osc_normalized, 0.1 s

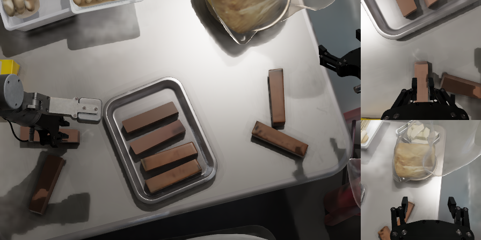R 465 -326 250, 79 24 -57, 27 -96 -2, 69. L 428 219 76, -5 -25 -97, -98 17 0, 18. Camera 125 20 1210, 25 -4 -97, -14 -99 0

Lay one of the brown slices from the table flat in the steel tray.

[0.000, 0.000, 0.000, 0.000, 0.000, 0.000, -1.00, 0.004, 0.017, -0.011, 0.000, 0.000, 0.000, -0.19]
